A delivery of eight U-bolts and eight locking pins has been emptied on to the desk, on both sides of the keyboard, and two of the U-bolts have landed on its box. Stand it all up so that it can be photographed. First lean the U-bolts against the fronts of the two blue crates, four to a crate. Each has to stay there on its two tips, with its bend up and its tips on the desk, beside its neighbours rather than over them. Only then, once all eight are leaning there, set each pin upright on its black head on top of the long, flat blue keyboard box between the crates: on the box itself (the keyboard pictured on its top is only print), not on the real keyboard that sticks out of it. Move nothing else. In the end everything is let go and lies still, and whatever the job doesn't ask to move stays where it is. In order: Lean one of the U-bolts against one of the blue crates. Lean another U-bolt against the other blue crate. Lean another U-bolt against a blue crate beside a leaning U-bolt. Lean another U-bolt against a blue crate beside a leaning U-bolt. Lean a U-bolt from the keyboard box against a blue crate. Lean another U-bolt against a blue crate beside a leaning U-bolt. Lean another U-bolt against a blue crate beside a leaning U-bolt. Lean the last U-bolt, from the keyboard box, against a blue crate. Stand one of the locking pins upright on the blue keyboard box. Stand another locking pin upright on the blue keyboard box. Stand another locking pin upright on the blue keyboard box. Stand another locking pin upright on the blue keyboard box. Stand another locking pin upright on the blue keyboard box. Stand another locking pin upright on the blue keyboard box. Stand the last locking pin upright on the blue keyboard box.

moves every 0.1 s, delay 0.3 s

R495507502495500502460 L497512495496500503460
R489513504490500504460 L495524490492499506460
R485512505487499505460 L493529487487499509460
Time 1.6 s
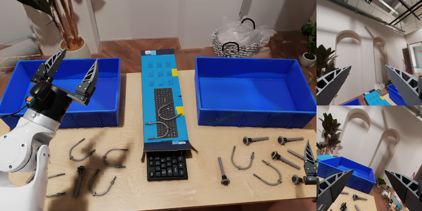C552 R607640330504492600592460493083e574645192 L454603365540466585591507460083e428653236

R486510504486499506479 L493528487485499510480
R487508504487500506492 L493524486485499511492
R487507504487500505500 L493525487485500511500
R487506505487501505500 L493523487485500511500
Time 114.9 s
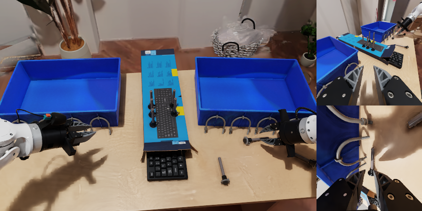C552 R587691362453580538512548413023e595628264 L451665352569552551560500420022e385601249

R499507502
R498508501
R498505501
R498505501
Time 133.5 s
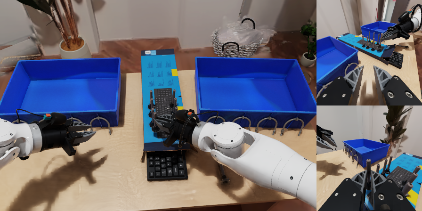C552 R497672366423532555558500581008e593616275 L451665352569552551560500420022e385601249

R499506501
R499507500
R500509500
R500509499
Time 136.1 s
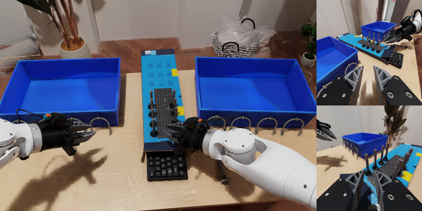C552 R507677360426542553561508579023e599615270 L451665352569552551560500420022e385601249

R520499493485506493500e505495497
R520500493485506493500e503497498
R520501493485506494500
R521501494485507493500
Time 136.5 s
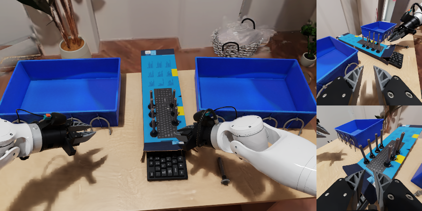C552 R516678356435562544568520571023e602610269 L451665352569552551560500420022e385601249

R522502495486508492500
R521502495486508491500
R520502494486508491500
R520501495487508491500
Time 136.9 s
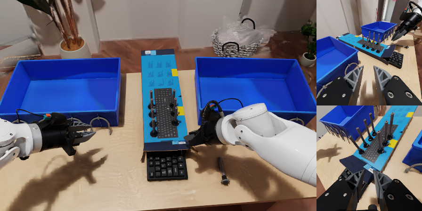C552 R525679352446577534577527558023e603608269 L452665352569552551560500420022e385601249

R521502495487508491500
R520502495488508491500e494485513
R520503495488509490500e493479514
R523505494488509489500
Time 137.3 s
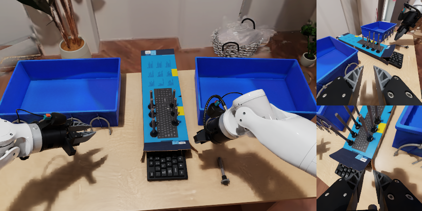C552 R534681349461590522586527542023e601606272 L451665352569552551560500420022e385601249

R522506493488509489500
R523506493489509488500
R522506494490509488500
R519506495491508489500
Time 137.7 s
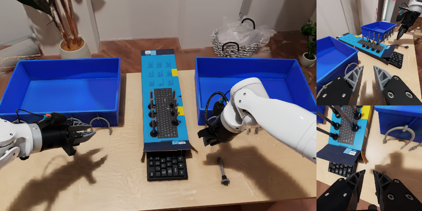C552 R542682346476597509594521526023e597600278 L451665352569552551560500420022e385601249

R514505496493506492500e487486512
R508506498496504495500e489488510
R507508499497503495500
R505508498497502496500
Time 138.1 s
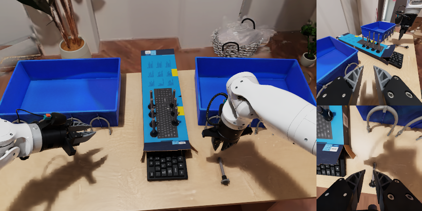C552 R549685344491600497599509512023e592596283 L452665352569552551560500420022e385601249

R504507499498502497500
R504507498498502497500
R504509497498502497500
R503508498498502498500e492495505
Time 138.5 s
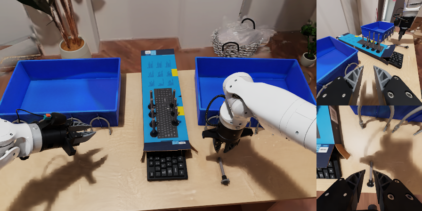C552 R552687343497600493600503508023e589593286 L452665352569552551560500420022e385601249

R502505498e494494504
R502500500
hold
hold
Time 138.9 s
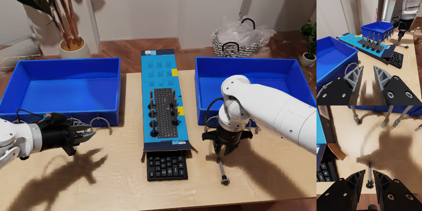C552 R553690342500599490600501505023e586593287 L452665352569552551560500420022e385601249

hold
R500508500
R500514500
R501517499
R500510500
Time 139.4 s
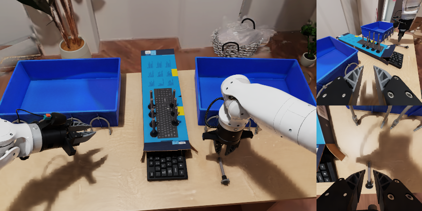C552 R553690343500600490600500505023e586592288 L452665352569552551560500420022e385601249

R500507500500499500500
R500507500e494497503
R500509499e494497504
R503506500
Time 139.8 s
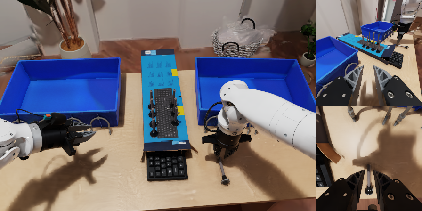C552 R553695342500599490600500505023e584595288 L452665352569552551560500420022e385601249

R502506501
R501508500
R501507499
R501505499e495496503
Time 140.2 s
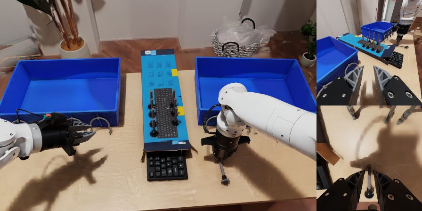C552 R553698342500600490600501506023e583594289 L452665352569552551560500420022e385601249

R500503500500500499477e495495503
R502500501500500499477
R501500501500500500489
R501500501500500500493
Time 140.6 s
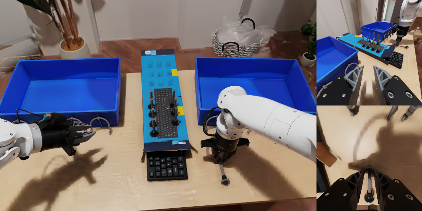C552 R553700342500599490600501506017e582595289 L452665352569552551560500420022e385601249

R500500501500500500493
R500500500500500500493
hold
hold
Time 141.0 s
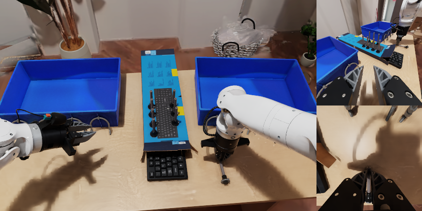C552 R553700342501599490600500506008e582594290 L452665352569552551560500420022e385601249

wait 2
R500487500501498502493
R499473500503497504493
R497467504508495509493
R495469504511493513493
R495472503512492514493
R494473504512492514493e528487477
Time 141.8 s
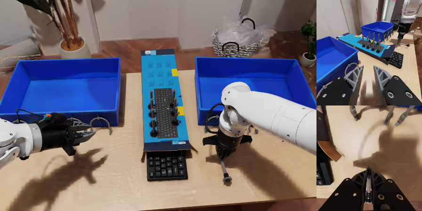C552 R553694342496600493599504509008e586591287 L452665352569552551560500420022e385601249

R493474503512492513493e524487477
R496475503513492512493
R493476503514492512493
R492475506514492512493
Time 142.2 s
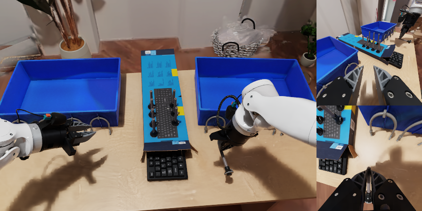C552 R551683344477597509595521523008e599586278 L452665352569552551560500420022e385601249

R488476507514492512493
R487478509515493512493
R484482509515493511493
R483485510515494511493
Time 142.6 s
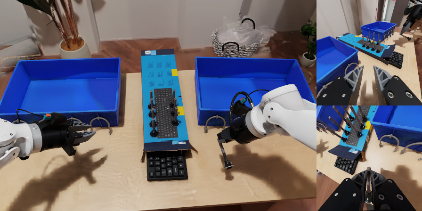C552 R548673346459588523587530539008e608585268 L452665352569552551560500420022e385601249

R481489511515494511493
R481492511515494510493
R481495511515494509493
R481496513516495509493
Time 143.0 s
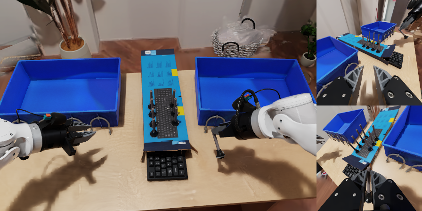C552 R541666351443573537577533555008e611586264 L452665352569552551560500420022e385601249

R480497513517496509493
R480499513516496509493
R480500513516496509493
R481500513517497509493
